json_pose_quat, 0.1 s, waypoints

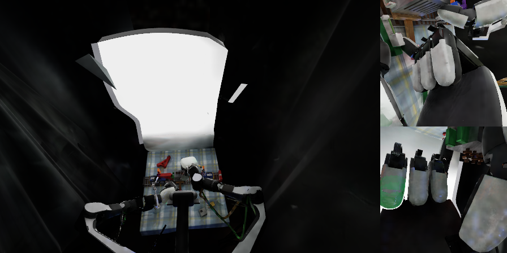R 497 18 82, -2 77 -64, -100 -2 0, 43, tips 52 112 66, 60 45 72, 27 85 -6, 44 78 -15, 57 75 -29. L 427 90 30, 35 -17 -92, 1 -98 18, 14, tips 38 -92 70, 42 -55 75, 19 -77 4, 34 -75 -9, 48 -74 -22. Camera -47 -45 1183, 64 0 -77, -3 -100 -3
{"right": {"position": [0.497, 0.018, 0.082], "rotation": [0.295, -0.647, 0.633, 0.305], "gripper": 0.043, "thumb": [0.052, 0.112, 0.066], "index": [0.060, 0.045, 0.072], "middle": [0.027, 0.085, -0.006], "ring": [0.044, 0.078, -0.015], "little": [0.057, 0.075, -0.029]}, "left": {"position": [0.427, 0.090, 0.030], "rotation": [0.088, 0.980, 0.020, 0.175], "gripper": 0.014, "thumb": [0.038, -0.092, 0.070], "index": [0.042, -0.055, 0.075], "middle": [0.019, -0.077, 0.004], "ring": [0.034, -0.075, -0.009], "little": [0.048, -0.074, -0.022]}}

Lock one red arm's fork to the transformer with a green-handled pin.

{"right": {"position": [0.494, 0.016, 0.082], "rotation": [0.294, -0.646, 0.638, 0.301], "gripper": 0.029}, "left": {"position": [0.425, 0.090, 0.030], "rotation": [0.082, 0.981, 0.019, 0.174], "gripper": 0.000, "index": [0.042, -0.055, 0.076]}}
